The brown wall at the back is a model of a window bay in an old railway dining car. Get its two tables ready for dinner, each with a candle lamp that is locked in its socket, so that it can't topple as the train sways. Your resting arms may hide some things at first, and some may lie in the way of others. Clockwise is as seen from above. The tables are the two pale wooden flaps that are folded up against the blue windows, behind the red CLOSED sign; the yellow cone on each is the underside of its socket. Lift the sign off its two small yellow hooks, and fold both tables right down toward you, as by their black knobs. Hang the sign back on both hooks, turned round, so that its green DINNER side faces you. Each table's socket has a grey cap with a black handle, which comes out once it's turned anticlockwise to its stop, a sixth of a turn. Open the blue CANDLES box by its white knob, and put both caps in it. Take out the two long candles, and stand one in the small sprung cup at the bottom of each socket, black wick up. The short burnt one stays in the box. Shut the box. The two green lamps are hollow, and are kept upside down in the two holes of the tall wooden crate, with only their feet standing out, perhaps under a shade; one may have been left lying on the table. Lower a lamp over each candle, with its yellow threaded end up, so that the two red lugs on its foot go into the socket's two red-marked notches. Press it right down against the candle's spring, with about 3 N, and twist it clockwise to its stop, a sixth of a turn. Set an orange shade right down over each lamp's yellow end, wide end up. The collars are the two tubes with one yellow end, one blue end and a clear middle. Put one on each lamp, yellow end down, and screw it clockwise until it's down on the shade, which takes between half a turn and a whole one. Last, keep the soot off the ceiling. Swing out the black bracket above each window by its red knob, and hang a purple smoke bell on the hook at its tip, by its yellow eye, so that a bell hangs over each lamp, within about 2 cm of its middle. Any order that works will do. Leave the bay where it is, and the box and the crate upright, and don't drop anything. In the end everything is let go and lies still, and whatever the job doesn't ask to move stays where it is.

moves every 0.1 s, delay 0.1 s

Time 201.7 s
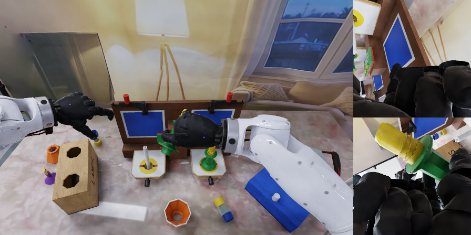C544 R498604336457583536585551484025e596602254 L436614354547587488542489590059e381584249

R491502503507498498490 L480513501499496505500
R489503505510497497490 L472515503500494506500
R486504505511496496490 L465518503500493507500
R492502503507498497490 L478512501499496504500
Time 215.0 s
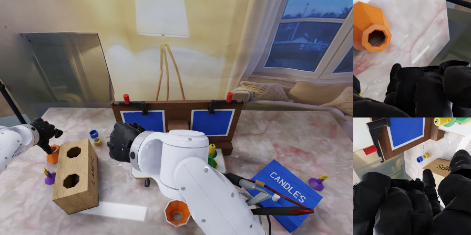C544 R471605324495596526578520440027e550619254 L369656370500600500490500600059e388592257

R512467490490496514496
R511467489489496515500e511495511
R512468489488497515500e522492517
R516468491490497513500
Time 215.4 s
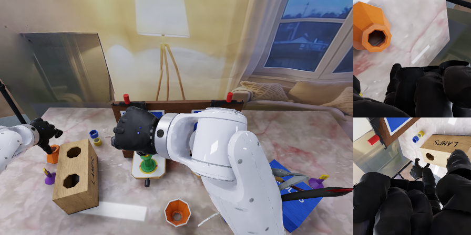C544 R474591317473596508577527442023e551618257 L369656370500600500490500600059e388592257

R510480496495498507500
R510480496494499508500e514494509 L498501501500495500500
R510474490490497512500e517493509 L496501502500491500500
R510480496494499507500 L499500502501494499500
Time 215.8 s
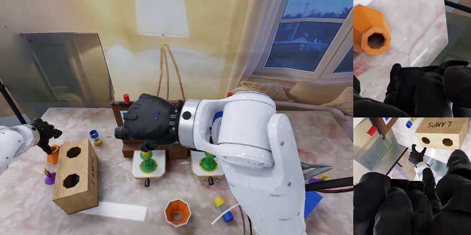C544 R478582313458591495575531442023e557616261 L368656370499600499486501599059e389592257

R509480495494498508500 L497499502501492500500
R510473488490496512500 L495500502500487500500
R509481495493498508500 L500500503500492499500
R508483496494498507500 L500498503501492499500
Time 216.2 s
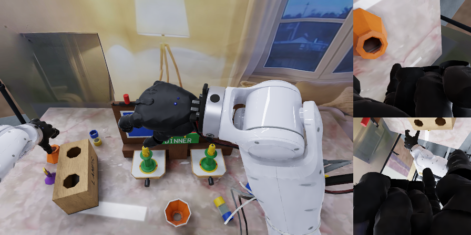C544 R482572309447583483573535442023e560615262 L366657370499600499473501596059e391594259

R507481492492497509500 L496498501501489500500
R508481494493499508500 L499499502501490499500
R505489497496499504500 L501498502501495499500
R504491497497499504500 L501498501500496500500
